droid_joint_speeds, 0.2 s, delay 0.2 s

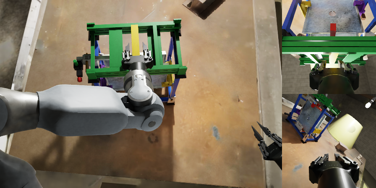R joints -96 -30 -12 120 21 39 49, 387 -330 221, 83 48 -28, 54 -57 62, 21. L joints -61 -62 99 -120 34 24 71, 582 109 382, 86 13 -49, -15 99 -1, 43. Camera 156 56 1149, 32 3 -95, 8 -100 0

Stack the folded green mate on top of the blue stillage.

[0.00, 0.00, 0.00, 0.00, 0.00, 0.00, 0.00, 0.79, -0.17, -0.05, 0.02, -0.11, -0.17, 0.07, 0.00, 0.57]
